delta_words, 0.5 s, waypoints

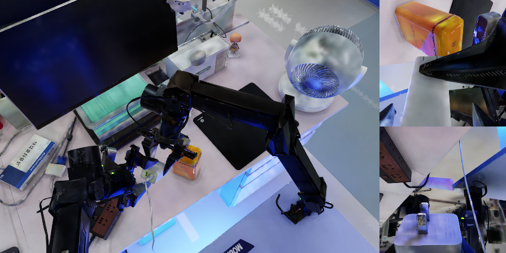R -85 668 280, -30 72 -62, 89 -2 -46, 43. L -97 648 258, 60 65 47, 30 -73 62, 61. Camera 858, 0 85 52, 100 0 0

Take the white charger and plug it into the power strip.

R left 1 up 8 near 5 tipnear 2 tipleft 1 close 43 L left 1 down 4 away 1 tipleft 1 open 1
